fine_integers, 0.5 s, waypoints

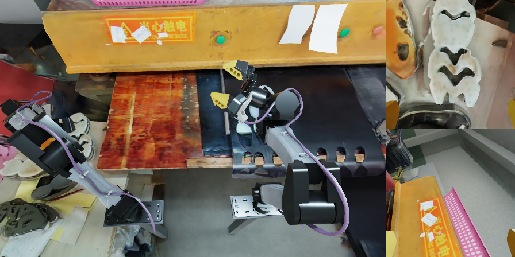R 282 -86 490, 36 90 24, 15 -30 94, 93. L 324 550 209, 42 10 -90, 26 -97 1, 93. Camera -154 4 970, 51 -1 -86, -5 -100 -2
28231,-8567,49030,5857,17882,23868,9300,32352,55022,20910,-29893,-3983,-6858,9266

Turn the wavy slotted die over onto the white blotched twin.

done
